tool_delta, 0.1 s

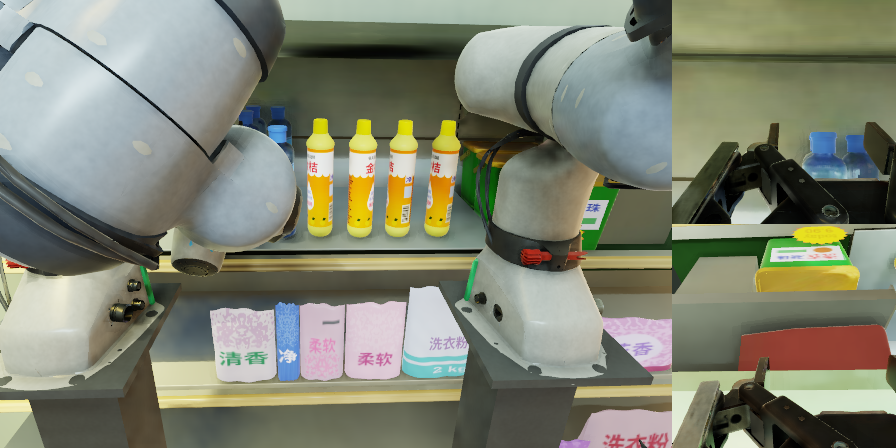R 482 -42 699, -1 86 50, -100 1 -4, 88. L -226 157 883, -5 -48 88, 100 -2 4, 68. Camera 369, 1 38 92, 100 -2 0

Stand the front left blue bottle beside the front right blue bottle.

L490495526494498499501
